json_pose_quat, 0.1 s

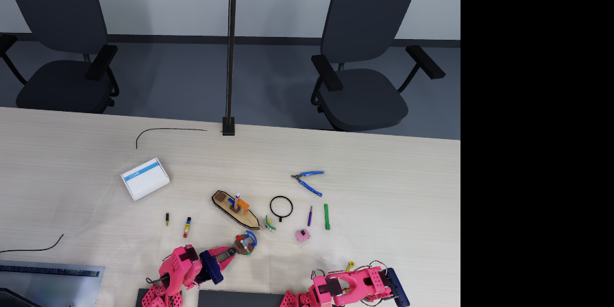R 27 -337 42, 0 -1 -100, 92 -40 0, 18. L 123 15 18, 51 -74 -43, -83 -56 0, 19. Camera -105 24 878, 57 0 -82, 4 -100 3
{"right": {"position": [0.027, -0.337, 0.042], "rotation": [0.004, 0.837, 0.548, -0.004], "gripper": 0.018}, "left": {"position": [0.123, 0.015, 0.018], "rotation": [0.248, 0.747, -0.395, 0.473], "gripper": 0.019}}

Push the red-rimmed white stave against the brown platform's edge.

{"right": {"position": [0.026, -0.336, 0.041], "gripper": 0.017}, "left": {"position": [0.120, 0.015, 0.017], "rotation": [0.248, 0.748, -0.394, 0.473], "gripper": 0.000}}
